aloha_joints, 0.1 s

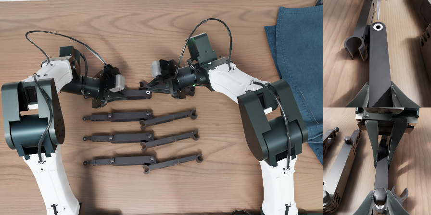R joints 22 128 82 -13 -61 -58, 393 59 74, -7 90 -42, 99 10 4, 12. L joints 4 131 82 -47 54 97, 392 147 25, 1 -81 -59, -100 -2 1, 19. Camera 30 19 907, 34 1 -94, -2 -100 -2
[0.061, 2.290, 1.437, -0.825, 0.935, 1.692, 0.21, 0.382, 2.234, 1.429, -0.219, -1.060, -1.005, 0.14]

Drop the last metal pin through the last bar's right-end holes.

[0.061, 2.290, 1.437, -0.825, 0.935, 1.692, 0.13, 0.385, 2.245, 1.446, -0.208, -1.098, -0.991, 0.09]
